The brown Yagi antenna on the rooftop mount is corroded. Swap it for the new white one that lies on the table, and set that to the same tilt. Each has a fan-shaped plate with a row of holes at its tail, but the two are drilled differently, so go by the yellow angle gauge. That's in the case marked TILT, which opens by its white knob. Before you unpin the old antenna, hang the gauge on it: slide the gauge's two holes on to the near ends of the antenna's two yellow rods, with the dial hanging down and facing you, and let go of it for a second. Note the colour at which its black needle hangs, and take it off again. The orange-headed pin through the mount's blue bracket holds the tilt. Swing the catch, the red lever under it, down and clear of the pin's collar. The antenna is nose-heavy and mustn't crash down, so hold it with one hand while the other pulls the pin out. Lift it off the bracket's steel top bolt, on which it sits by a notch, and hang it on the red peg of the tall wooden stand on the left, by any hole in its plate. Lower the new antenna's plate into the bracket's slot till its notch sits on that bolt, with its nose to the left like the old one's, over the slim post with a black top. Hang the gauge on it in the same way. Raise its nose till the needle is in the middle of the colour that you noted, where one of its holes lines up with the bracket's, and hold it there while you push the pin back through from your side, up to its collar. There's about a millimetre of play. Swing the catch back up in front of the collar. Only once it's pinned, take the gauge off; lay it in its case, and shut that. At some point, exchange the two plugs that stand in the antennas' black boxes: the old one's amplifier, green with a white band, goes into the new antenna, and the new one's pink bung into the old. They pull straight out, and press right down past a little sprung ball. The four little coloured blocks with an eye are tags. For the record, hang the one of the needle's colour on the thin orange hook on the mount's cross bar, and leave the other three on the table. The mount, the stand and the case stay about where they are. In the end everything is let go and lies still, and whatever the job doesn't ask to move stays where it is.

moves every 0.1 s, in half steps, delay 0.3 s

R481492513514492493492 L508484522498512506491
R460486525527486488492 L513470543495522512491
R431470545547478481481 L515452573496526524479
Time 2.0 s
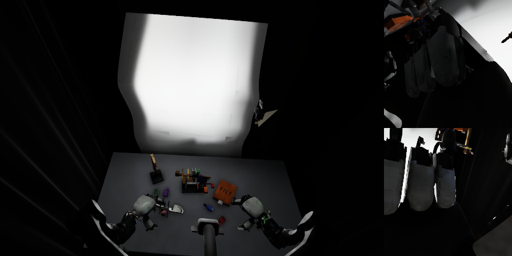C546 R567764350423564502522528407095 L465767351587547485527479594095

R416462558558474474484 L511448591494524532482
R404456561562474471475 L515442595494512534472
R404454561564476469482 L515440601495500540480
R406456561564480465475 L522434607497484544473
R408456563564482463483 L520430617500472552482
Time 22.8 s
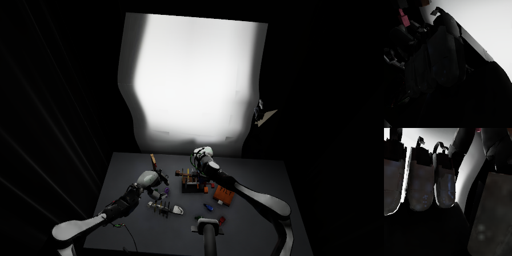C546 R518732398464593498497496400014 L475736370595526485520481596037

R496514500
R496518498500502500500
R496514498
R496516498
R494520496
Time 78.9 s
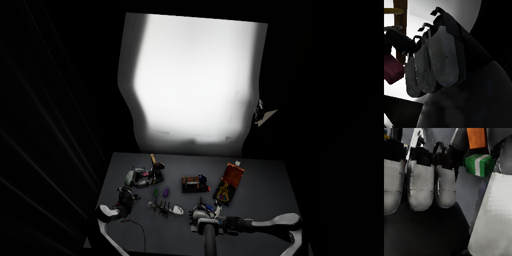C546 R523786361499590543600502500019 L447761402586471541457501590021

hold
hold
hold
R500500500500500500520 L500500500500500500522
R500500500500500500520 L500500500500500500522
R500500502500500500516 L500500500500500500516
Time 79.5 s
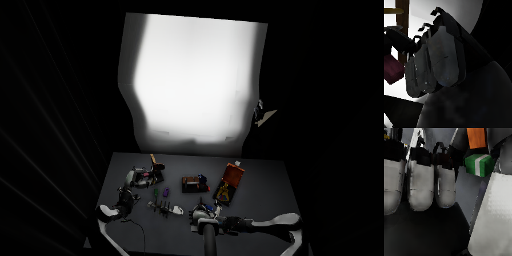C546 R523786361499590543600502500019 L448761402587472541458501591021

R500500502500500500510 L500502500500500500511
R502500502502500500508 L500502500500500500508
R502502502500500498506 L500502500500500500506
R502502500500500498506 L500500500500500500505
R502502502500500500505
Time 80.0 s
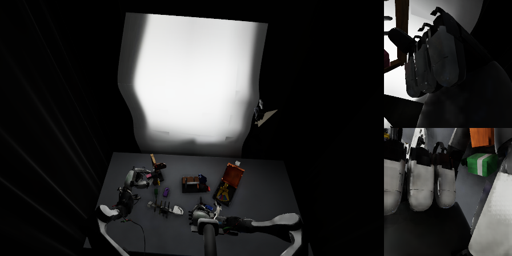C546 R522786361498590543600502500028 L448760402587471541458501591032

R502502500500500500505
R501480492500500500505 L481510489
R501458484500500500505 L460516479500500502500
R499448482502500500505 L453526459498508524506
R497448484504500502505 L462528445497516540506
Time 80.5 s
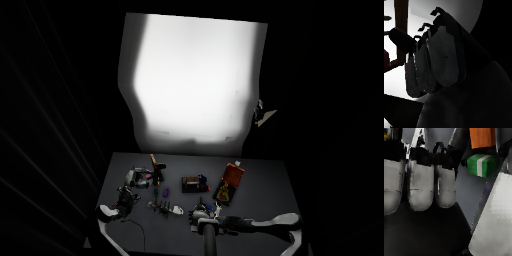C546 R522786361498590543600502500029 L447760402587470540458500591033

R497468490502500502505 L488520439504528554507
R498484494 L502506442512534559507
R498492500 L520498446520542561508
R498494502 L530496448526546558507
R496494502 L533494452532550556508
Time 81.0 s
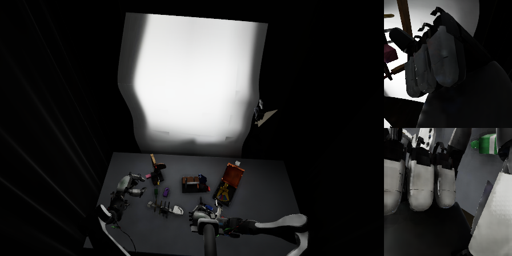C546 R523779357500590543600501500030 L440767391596498528471489595036

R496494500 L533492454534550554507
R496494500 L535490457538550549509
R498496500 L539488459539552545508
L541492459543554543509
L541494457543554541507
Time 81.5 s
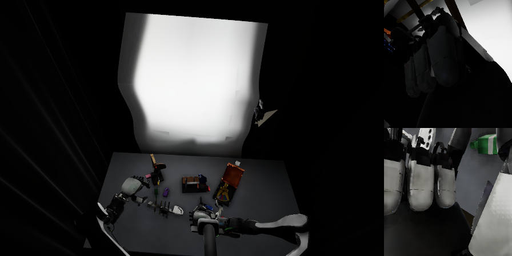C546 R523778357500590543600500499030 L447767379590544497522462590040

L539496453545554539507
L539498453547554537506
L539498453552554530505
L539500453554552526505
L539502451556552522505
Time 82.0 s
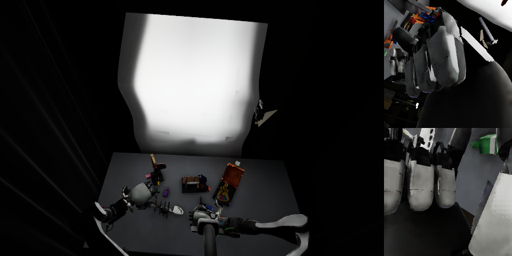C546 R523778357500590544600501499030 L455766370561579488572452550045

L542506449556550520500
L539512453554548520500
L537518453550548520500
L528516466535536516500
L518512477523524510500
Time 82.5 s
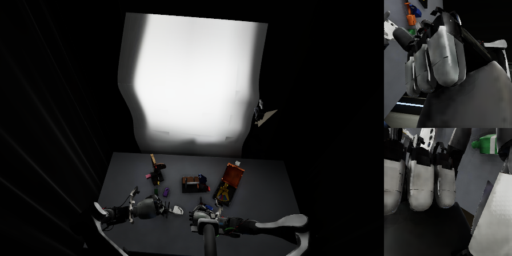C546 R523778357499590544600501499030 L463765361539591513592462490046

L509506489512512505500
L506504494
L504502498
L504500498
hold
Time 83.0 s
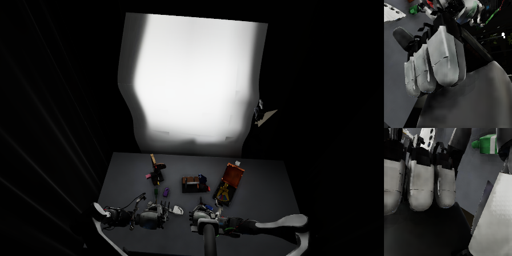C546 R523778357499590544600501499030 L467767355534590526590478461047

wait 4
L502512506
L503524512
L507532512
L511534511498500502500
L511530507
L509526507
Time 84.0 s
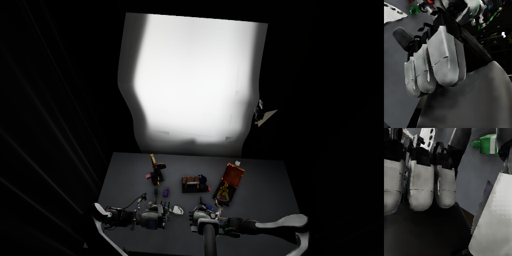C546 R523778357499590544600501499030 L469770356534590527589477461047

L504516504500500500470
L502508504500498500470
L498502502500498500478
L498500502500500500486
L498500502500500500486
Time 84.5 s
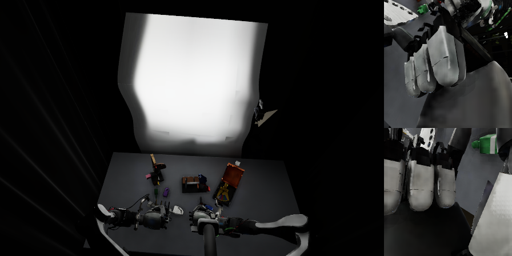C546 R523778357499590544600501499030 L471775357534591526589478461039

L498500504500498500486
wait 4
R516498497490512505500 L498482500
R533496492481526509500 L498464500
R559492490473546512505 L506454502498502498490
R579490486467558512505 L509444509498502496490
R587492480463564513506 L528436530487508491490
R587492480465564511506 L547430545477512486490
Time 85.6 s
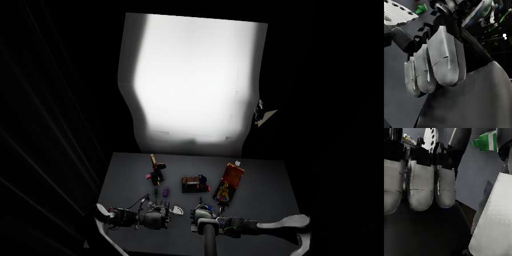C546 R526777356500593536599506487030 L471773357533591524590477462036

R579496480469562508505 L565418568475512484490
R571500481471558508505 L572418575471512486490
R549504484478542508505 L576416579465510492490
R533506492488528503505 L580420576462506499490
R518504497496514500505 L582418578466502506490
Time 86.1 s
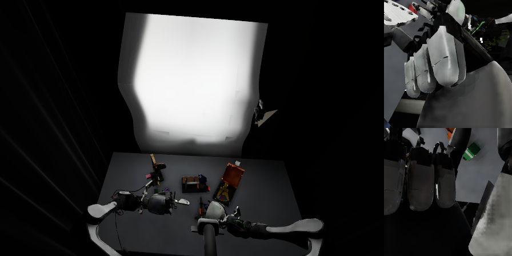C546 R545777352501600506577503437031 L480758366541591502585462465036

R504502498 L582420578469498512490
R500502498 L580418574461488515490
L575418569453480517490
L569436565464476525490
L563456564476474530490
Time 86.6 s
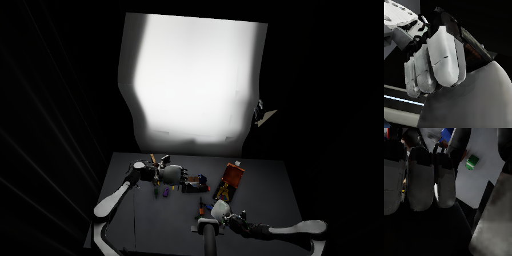C546 R551777350499600499565500424032 L498738384538586467587454482036

L548480549490482529490
L535490538500488524490
L517498519501494514490
L507500508502498506490
hold
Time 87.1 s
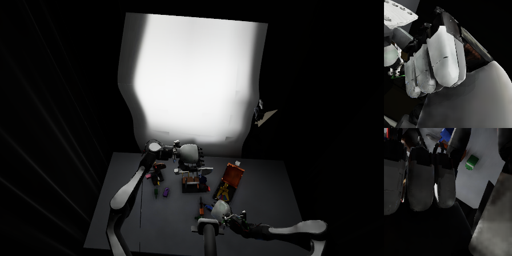C546 R551778350499600499565500424032 L511727397530582451595471510036

hold
hold
hold
hold
hold
hold
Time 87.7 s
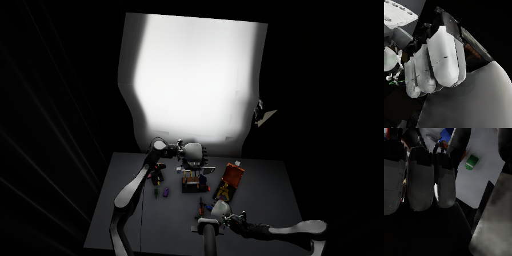C546 R551778350499600499565500424032 L513727398527583452596475511036

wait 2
L502506498
L504512498
L504516496
L506516496
L506512496498500500490
L504512498
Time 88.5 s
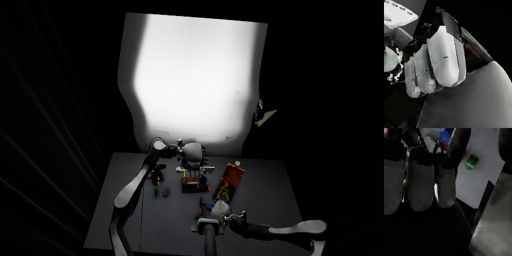C546 R551778350499600499565500424032 L513727398526584452596476511036

L502512500
L502514502
L502512502
L502512500
L502516500
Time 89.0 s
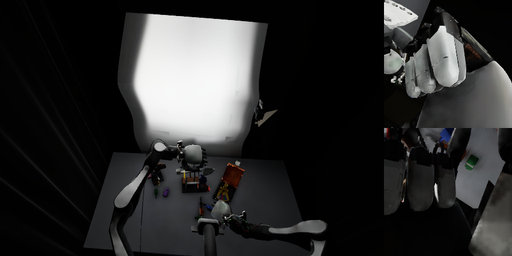C546 R551778350499600499565500424032 L513731398526584452597477511036

L502518500
L502512500
L502512498
L502514498
L502516498
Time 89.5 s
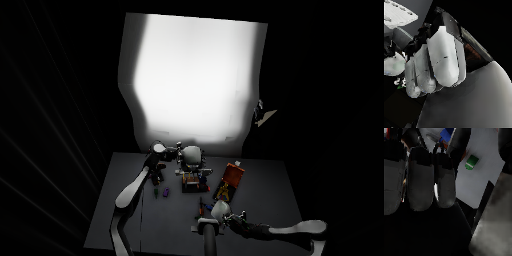C546 R551778350499600499565500424032 L512734399526584452597477511036

L504512498
L504512498
L502514500
L502516498
L504512498
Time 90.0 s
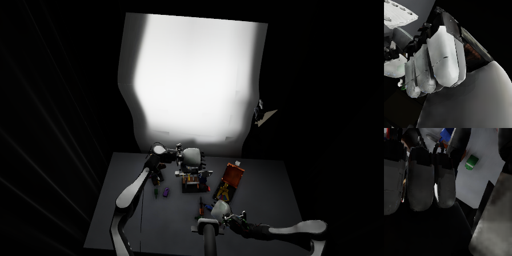C546 R551778350499600499565500424032 L511737398525584452597477511036

L502512498
L502512500
L500514500498500496490
L500512500
L500512498
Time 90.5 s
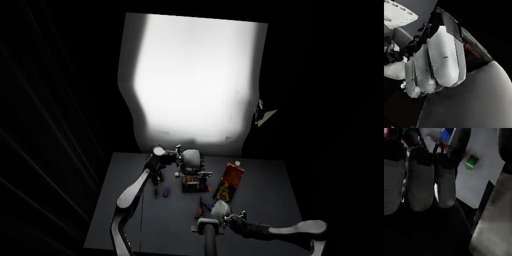C546 R551778350499600499565500424032 L511740398526584452597477511036

L500514498500500496490
L498516500
L498512500
L498512500498498496490
L498514498500500494490
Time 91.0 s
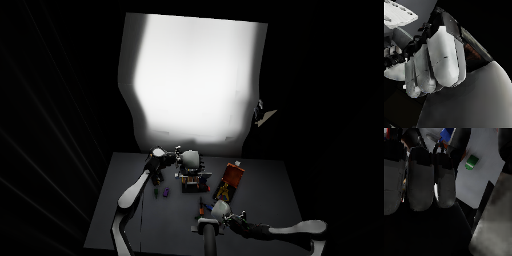C546 R551778350499600499565500424032 L511743399527584452596475511036

L496516498500500494490
L498512498
L498514500498500496490
L500516500
L500518500500498496490
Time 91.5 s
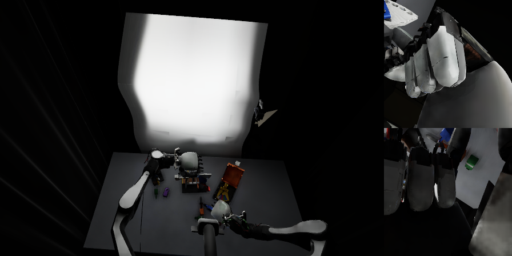C546 R551778350499600499565500424032 L510746398530583452595472511036

L500512498
L502506498
L502504498
L504504498
L502504498
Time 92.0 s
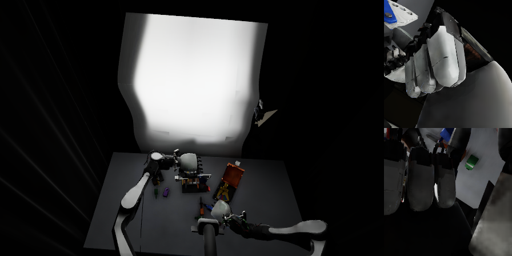C546 R551778350499600499565500424032 L510748399532582452595470511036

L502504496
L500504498
L500504498
hold
R498514500 L500502498498500500517
R496528502 L500502500498500500517
R496538498 L500502500500500500512
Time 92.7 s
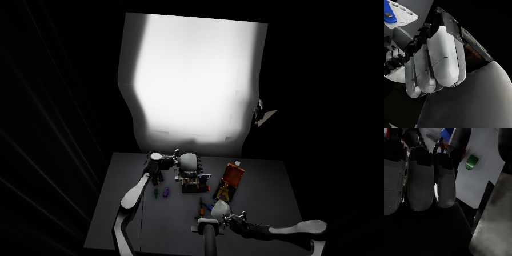C546 R551778350499600499565500424032 L510748399533582452594469512036

R496540496 L498500502500500500508
R496536496 L500498500500500500506
R496532498 L500498502500500500506
R496518498498500500476 L495478510500500500505
R498508500498500500476 L489462521500502500505
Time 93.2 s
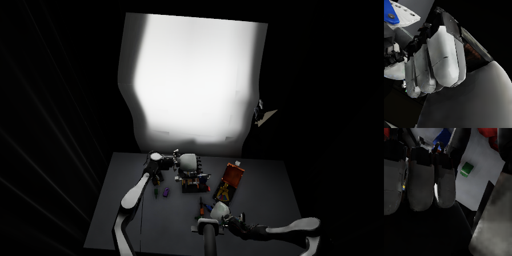C546 R551784350499600499565500424032 L509749399533581452594469512043

R498506500500500500482 L483456517494496496500
R498504498500498500491 L482460505485490493500
R498504498500498500491 L487478463474486496500
R498504498498500500491 L491492430468484496500
R498504498 L486498415476482502500
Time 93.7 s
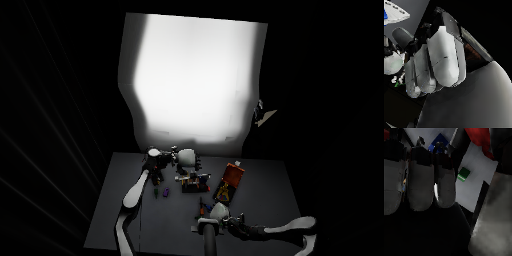C546 R550786350499600499565500424022 L508743401534579449594469515044

R498504498 L482506413485480509500
R498504498 L477504431472468502500
L472504450456456495500
L462504473445448488496
L459500485443448484500
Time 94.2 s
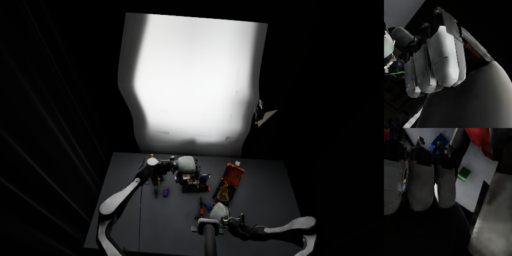C546 R550786350498600499565500424022 L508742383542566438591475534044

L453502489441450482500
L449502492441450482500
L427508485447454484500
L408510479451458485500
L396510475451456489500
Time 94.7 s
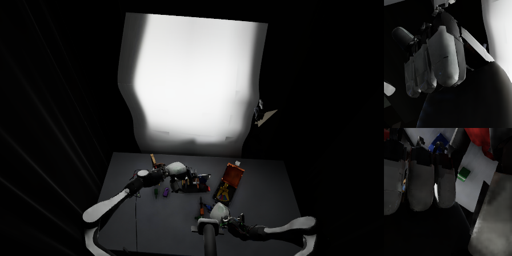C546 R550786350498600499565500424022 L499744376572529438567494574044

L392508480451452491500
L407506483451450491500
L423504485449450490500
L449500490463464491500
L465502492475476494500
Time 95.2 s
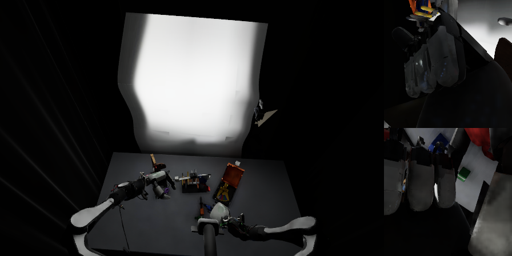C546 R550786350498600499565500424022 L476748370594496467532529590044

L484498497488486497500
L494496500496494498500
hold
hold
hold
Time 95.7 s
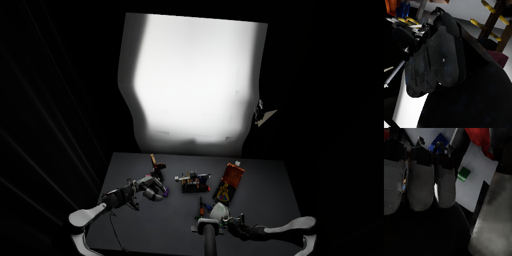C546 R550786350498600499565500424022 L469748368598487487517546587044

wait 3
R498484500
R496464500
R492458501504492504490
R489456509511486507490
R487478509515474509490
R483496509519464511490
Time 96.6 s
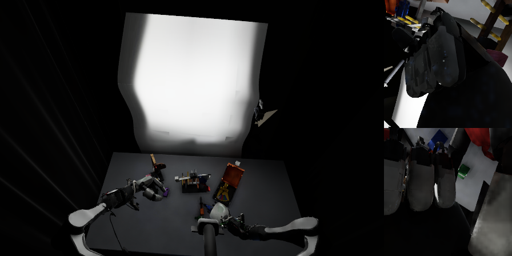C546 R550784349498600497566499425022 L469748369598487488517546587044

R485506509523454508490
R485508509523448508490
R481502511521438509490
R479498516521432507490
R483498517522428502490
